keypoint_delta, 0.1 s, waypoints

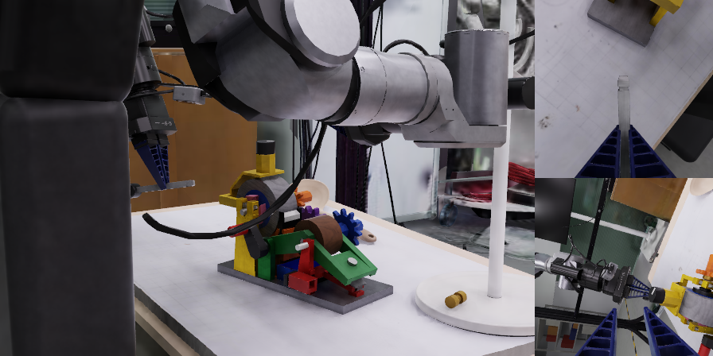R 69 119 1052, -48 10 87, 33 94 7, 28. L -165 267 1222, 35 89 -29, -32 -17 -93, 10. Camera 385, 0 21 98, 100 0 0

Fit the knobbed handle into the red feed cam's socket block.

R501500500500504500497495499 L502492503509499505502496487
